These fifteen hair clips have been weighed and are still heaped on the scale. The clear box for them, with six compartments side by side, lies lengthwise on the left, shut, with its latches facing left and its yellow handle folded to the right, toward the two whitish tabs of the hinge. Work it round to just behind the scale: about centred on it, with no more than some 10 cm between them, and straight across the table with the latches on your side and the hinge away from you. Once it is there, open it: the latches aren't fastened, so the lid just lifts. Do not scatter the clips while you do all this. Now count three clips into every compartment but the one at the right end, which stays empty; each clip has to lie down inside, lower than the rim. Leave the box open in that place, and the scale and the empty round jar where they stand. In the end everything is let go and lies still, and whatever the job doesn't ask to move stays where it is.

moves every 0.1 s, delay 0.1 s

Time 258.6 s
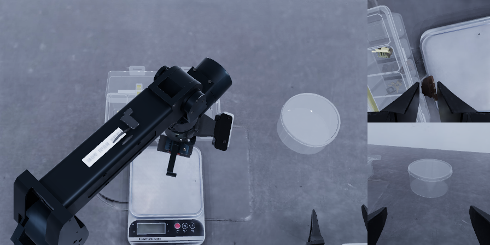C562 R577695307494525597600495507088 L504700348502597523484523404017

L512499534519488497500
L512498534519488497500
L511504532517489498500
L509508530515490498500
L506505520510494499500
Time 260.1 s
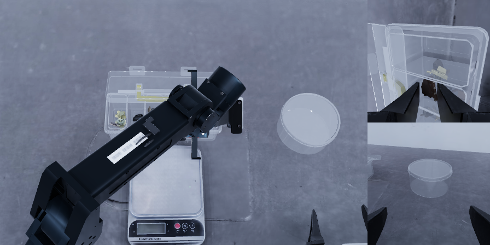C562 R577695307494525597600495507088 L509710366498586551503551414017

L500505506
L500503505
L500501504
L500500504
L500500504
L500500504
L500500504
L500500504
L500500504
L500500503
L500500503
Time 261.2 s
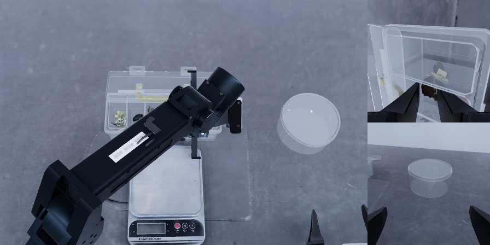C562 R577695307494525597600495507088 L510712367498586551503551414017

hold
hold
hold
L499500501500500500514
L499500501500500500506
L500499500
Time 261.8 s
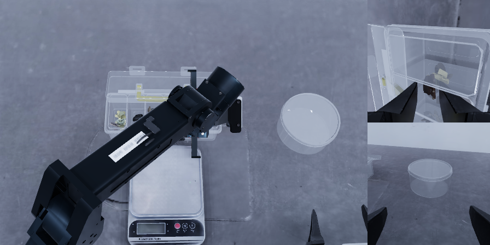C562 R577695307494525597600495507088 L509712367498586551503551414026

hold
L501488494
L502478489
L502463487
L501451487502500499500
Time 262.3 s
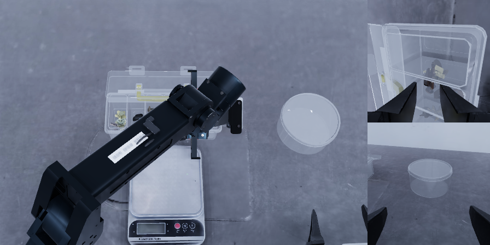C562 R577695307494525597600495507088 L510707365498586551502551414023

L498466492
L497485495
L498498497
L499498498
L499497499
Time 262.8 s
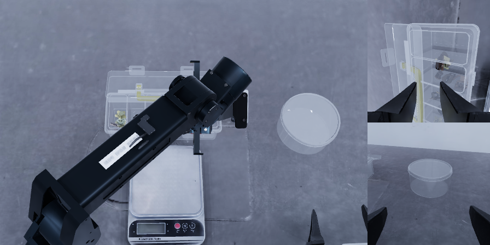C562 R577695307494525597600495507088 L510698363499586552502552414023

L499497499
L499497499
L499497499
L499497499
L499497499
L500497499
L499497499
L499497499
L487494491501496496540
L476491484501492493540
L472484484502490490540
L472483484502490489532
L472486482501490489519
